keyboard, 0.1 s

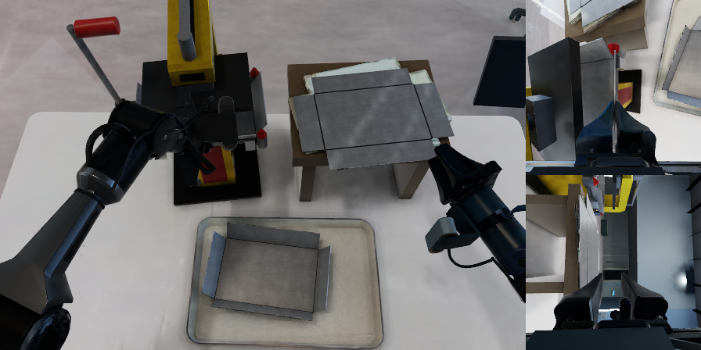R 258 603 361, -44 1 90, 1 -100 1, 28. L -116 639 427, 21 85 49, 8 48 -87, 2. Camera 878, -3 87 49, 100 3 0

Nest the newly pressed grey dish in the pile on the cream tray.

L> r6 s1 x2
